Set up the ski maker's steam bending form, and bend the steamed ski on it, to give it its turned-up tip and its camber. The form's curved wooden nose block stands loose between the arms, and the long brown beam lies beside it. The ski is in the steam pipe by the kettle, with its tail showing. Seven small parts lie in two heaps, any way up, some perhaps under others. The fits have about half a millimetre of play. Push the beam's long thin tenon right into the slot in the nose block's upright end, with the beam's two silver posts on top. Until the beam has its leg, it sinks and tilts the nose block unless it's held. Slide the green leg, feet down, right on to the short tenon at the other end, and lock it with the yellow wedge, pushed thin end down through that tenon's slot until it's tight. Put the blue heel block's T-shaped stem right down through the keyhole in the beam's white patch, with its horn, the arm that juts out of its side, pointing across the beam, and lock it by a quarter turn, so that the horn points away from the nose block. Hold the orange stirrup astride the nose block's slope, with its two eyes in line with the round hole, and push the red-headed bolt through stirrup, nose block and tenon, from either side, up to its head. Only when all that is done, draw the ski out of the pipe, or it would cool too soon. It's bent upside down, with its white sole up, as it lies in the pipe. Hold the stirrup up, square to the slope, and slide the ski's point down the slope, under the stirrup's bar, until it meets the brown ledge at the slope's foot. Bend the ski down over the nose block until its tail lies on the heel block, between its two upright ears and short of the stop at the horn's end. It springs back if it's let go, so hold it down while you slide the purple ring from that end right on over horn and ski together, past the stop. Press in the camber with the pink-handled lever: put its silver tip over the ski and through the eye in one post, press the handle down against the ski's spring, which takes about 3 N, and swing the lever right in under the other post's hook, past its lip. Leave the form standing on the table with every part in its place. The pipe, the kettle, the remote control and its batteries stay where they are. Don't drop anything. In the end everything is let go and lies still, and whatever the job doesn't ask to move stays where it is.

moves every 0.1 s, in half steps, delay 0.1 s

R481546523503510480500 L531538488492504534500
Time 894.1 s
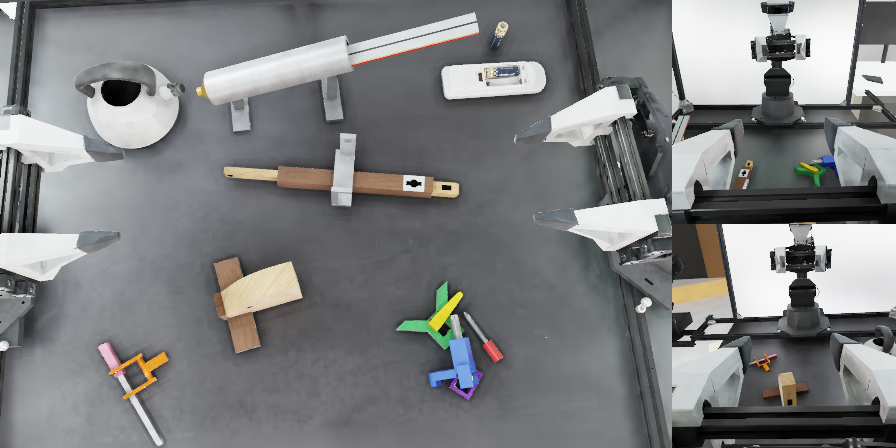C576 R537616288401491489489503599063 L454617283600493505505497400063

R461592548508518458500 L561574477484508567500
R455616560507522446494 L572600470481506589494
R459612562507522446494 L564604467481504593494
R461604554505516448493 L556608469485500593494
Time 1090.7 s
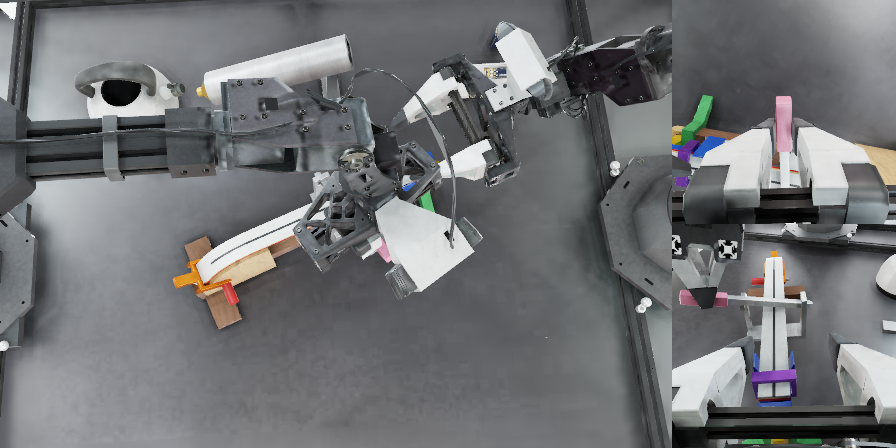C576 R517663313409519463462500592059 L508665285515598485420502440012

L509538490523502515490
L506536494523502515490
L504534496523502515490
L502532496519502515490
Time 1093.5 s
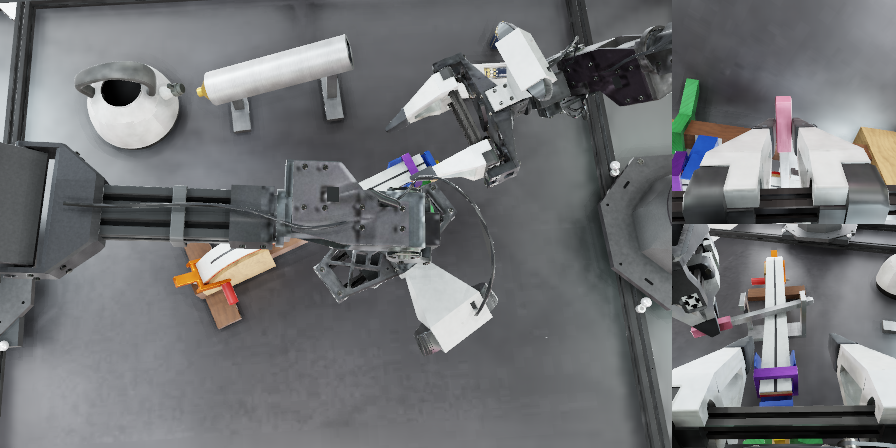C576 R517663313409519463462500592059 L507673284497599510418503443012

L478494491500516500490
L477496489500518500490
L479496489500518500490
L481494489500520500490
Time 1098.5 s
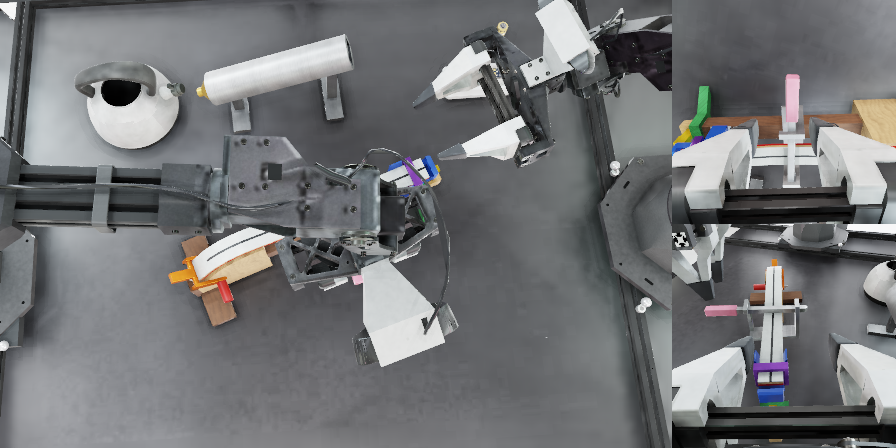C576 R525653316409519464463499593059 L503657282504600504407505464039

R516486503 L498416494500502500500
R508492502 L496424496
R504496504 L496448496500502502500
R502494506 L494468496500502504500
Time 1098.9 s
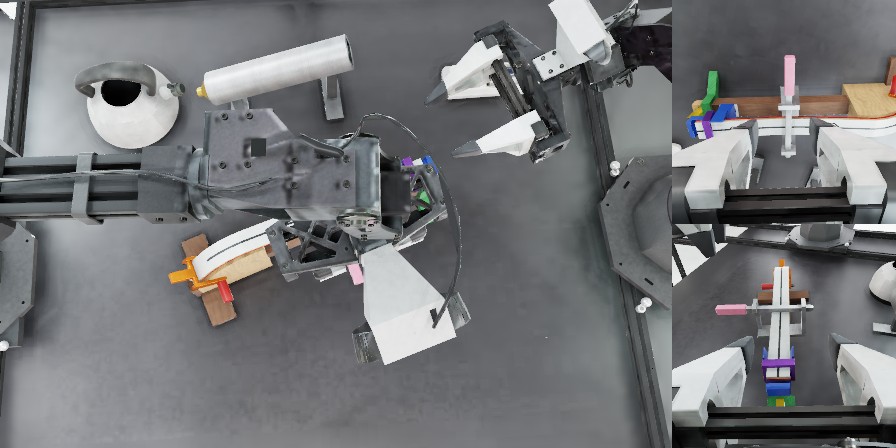C576 R527652316410520462461500592059 L502644282504600504407505464039

R502496506 L496486496
R500496508 L500500494
R500498506 L502506494
R500498504 L502508496
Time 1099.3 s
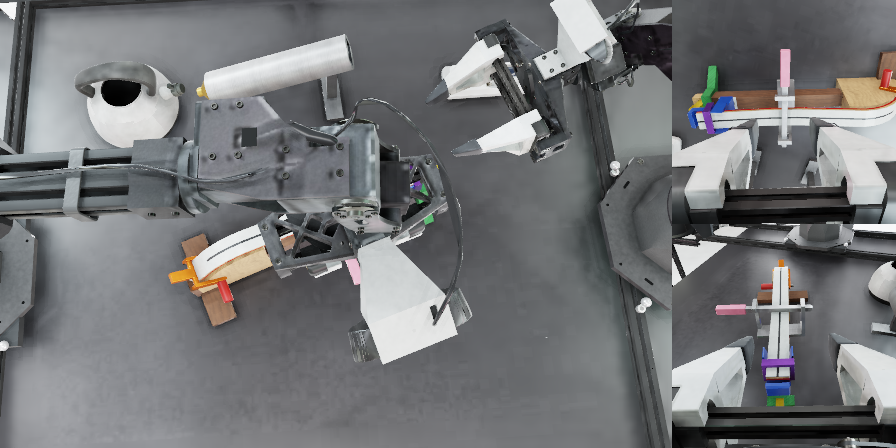C576 R527652316410519462461500592059 L501641282503600504407504463039

L502508496
L502508494
L504508496
L502508496
L500506498
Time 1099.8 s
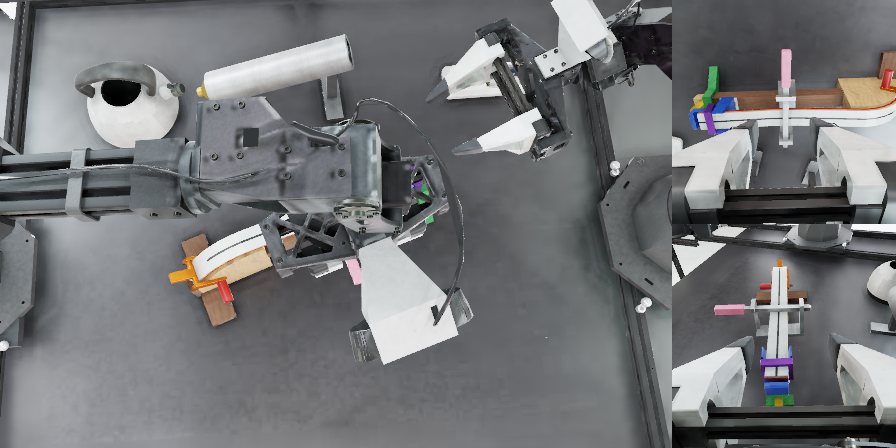C576 R527652316409519462462500592059 L501642282503600504407504464039

L500504498
L500504498
L500504498
hold
hold
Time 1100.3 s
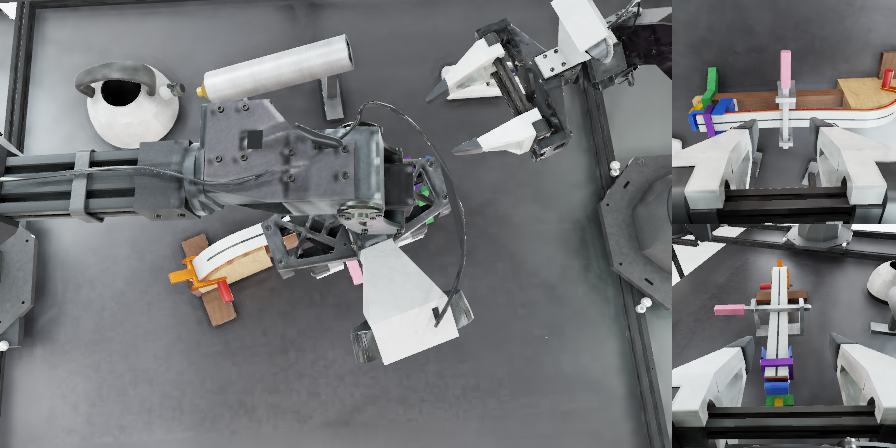C576 R527652316409519462462500592059 L501642281503600504407504464039

hold
hold
hold
hold
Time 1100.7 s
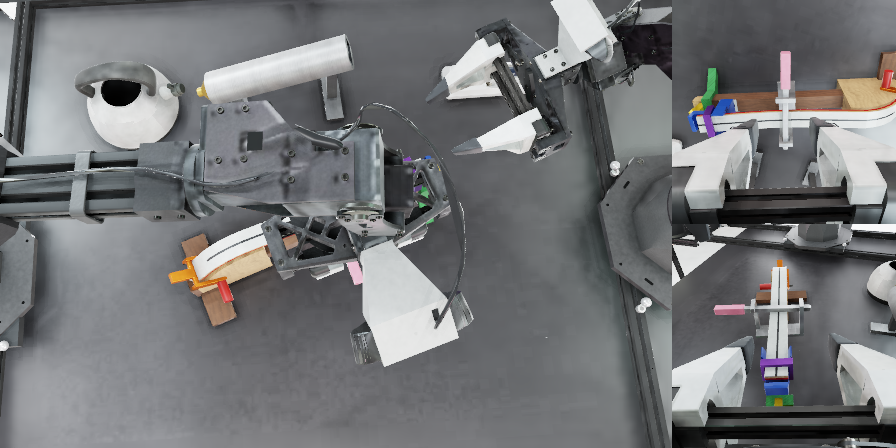C576 R527652316409519462462500592059 L501642281503600504407504465039

hold
hold
hold
hold
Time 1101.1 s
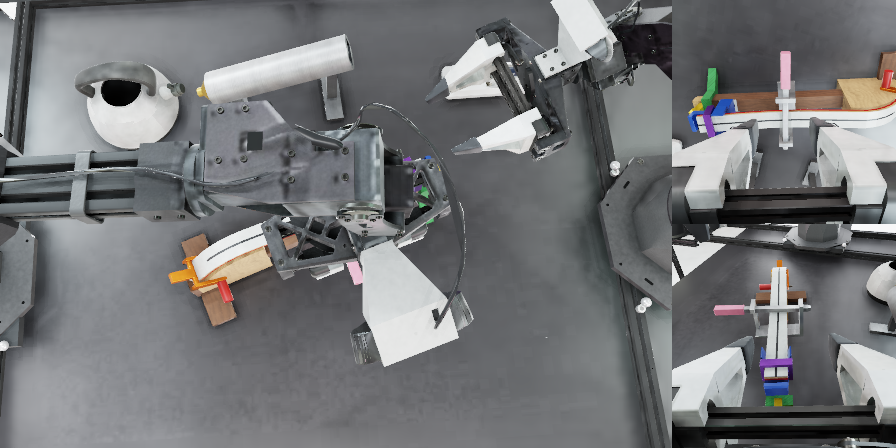C576 R527652316409519462462500592059 L501642281503600504407504465039

hold
hold
hold
hold
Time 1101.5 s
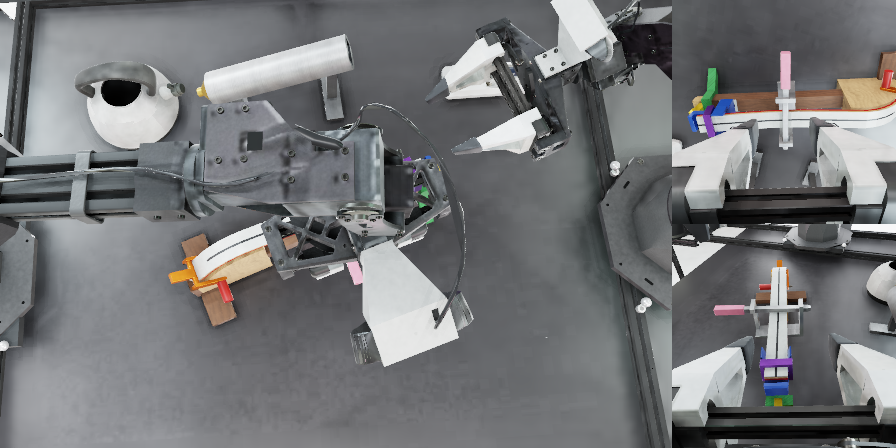C576 R527652316409519462462500592059 L501642281503600504407504465039

done
